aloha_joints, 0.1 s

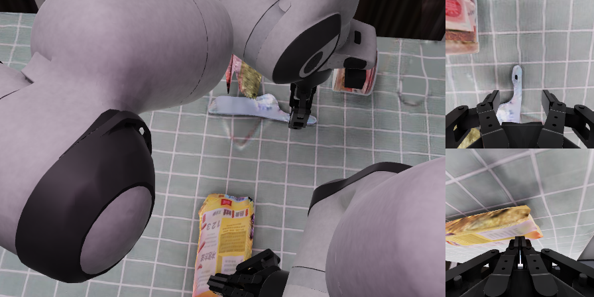R joints 25 8 0 -163 128 137 -37, 300 -12 43, 25 71 -66, -95 31 -2, 1. L joints -23 45 -9 -88 8 131 10, 607 -96 51, -2 2 -100, -100 -1 2, 56. Camera 86 -44 890, 45 6 -89, 13 -99 0
[-0.396, 0.784, -0.155, -1.539, 0.146, 2.284, 0.179, 0.66, 0.441, 0.140, -0.002, -2.841, 2.227, 2.393, -0.645, 0.02]

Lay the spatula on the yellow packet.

[-0.396, 0.835, -0.152, -1.512, 0.151, 2.331, 0.190, 0.66, 0.449, 0.111, 0.007, -2.893, 2.215, 2.412, -0.631, 0.00]
